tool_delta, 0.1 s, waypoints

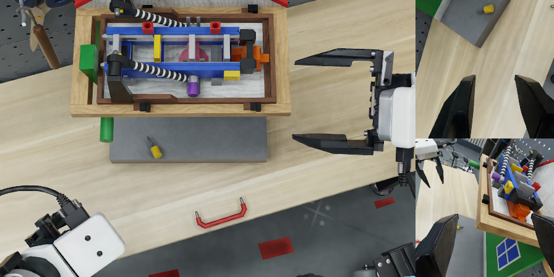R 95 520 179, -98 19 9, 0 -45 89, 68. L -147 674 81, 23 76 61, 55 42 -73, 35. Camera 791, 0 96 26, 100 0 0

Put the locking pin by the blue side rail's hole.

R496494496498504494501 L508504516490491530495
